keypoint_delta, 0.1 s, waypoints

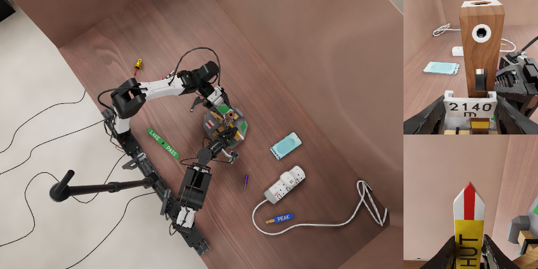R 141 1277 205, 75 0 66, 0 100 0, 22. L 101 1207 272, 67 26 -69, -73 6 -68, 45. Camera 1406, 0 99 15, 100 0 0

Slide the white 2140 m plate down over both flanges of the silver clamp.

R500500501497511501498489501 L499522495500497502487504486
